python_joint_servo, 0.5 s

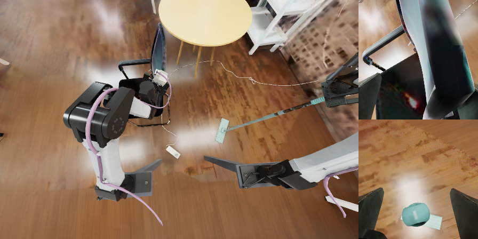R joints -38 128 95 -19 53 47, 337 -727 1002, -20 -85 -48, -97 24 -1, 87. L joints -16 137 58 68 -7 26, 537 191 928, 97 -15 -19, -22 -87 -45, 87. Camera 134 81 1452, 28 -4 -96, -6 -100 2
right.servo_j([-0.666, 2.238, 1.652, -0.330, 0.921, 0.815])
right.gripper.move(0.087)
left.servo_j([-0.286, 2.388, 1.013, 1.185, -0.130, 0.453])
left.gripper.move(0.087)

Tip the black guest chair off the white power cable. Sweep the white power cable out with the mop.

right.servo_j([-0.671, 2.256, 1.647, -0.324, 0.899, 0.795])
right.gripper.move(0.029)
left.servo_j([-0.268, 2.418, 1.015, 1.193, -0.087, 0.454])
left.gripper.move(0.029)
